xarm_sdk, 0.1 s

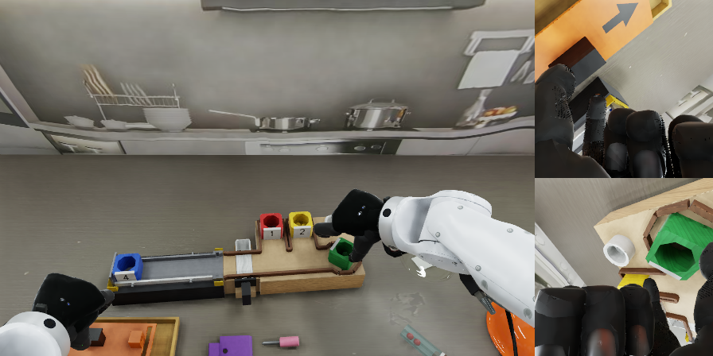R 531 -158 99, 0 0 -100, -82 -57 0, 52, tips -31 -122 179, -33 -191 180, -13 -137 112, 2 -131 102, 13 -132 90. L 364 269 88, 6 -1 -100, 100 6 6, 31, tips -2 130 183, -4 176 182, 2 139 117, 13 138 107, 27 128 86. Camera 73 -8 682, 73 0 -68, 1 -100 1
right.set_servo_cartesian([531.1, -157.8, 98.6, 179.9, -0.2, -55.3])
right.set_gripper_position(476)
right.move_thumb(-30.9, -122.2, 179.0)
right.move_index(-33.3, -191.4, 180.0)
right.move_middle(-13.0, -136.6, 112.2)
right.move_ring(1.5, -130.9, 102.4)
right.move_little(12.8, -132.0, 90.2)
left.set_servo_cartesian([363.8, 268.9, 88.3, 176.8, 0.5, 93.4])
left.set_gripper_position(284)
left.move_thumb(-1.7, 130.3, 183.4)
left.move_index(-3.5, 176.5, 181.9)
left.move_middle(2.1, 139.2, 117.0)
left.move_ring(13.1, 138.1, 106.6)
left.move_little(26.7, 128.3, 86.4)

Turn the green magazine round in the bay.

right.set_servo_cartesian([528.4, -157.7, 98.6, 179.9, -0.2, -64.8])
right.set_gripper_position(506)
right.move_index(-33.1, -191.2, 180.0)
left.set_servo_cartesian([363.7, 268.9, 88.3, 176.8, 0.5, 93.4])
left.set_gripper_position(310)
left.move_thumb(-1.0, 130.5, 183.2)
left.move_index(-3.3, 176.0, 181.7)
